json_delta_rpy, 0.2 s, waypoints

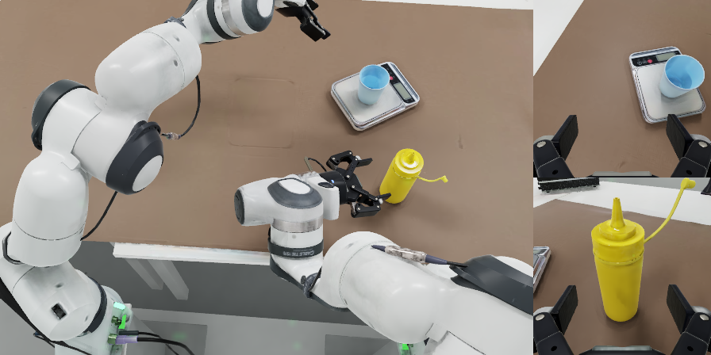R 286 -242 138, 40 -86 -33, -91 -42 0, 88. L 651 -99 215, 21 -61 -77, -95 -33 0, 88. Camera -206 -21 1162, 42 2 -91, 6 -100 0

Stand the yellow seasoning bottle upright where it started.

{"done": true}
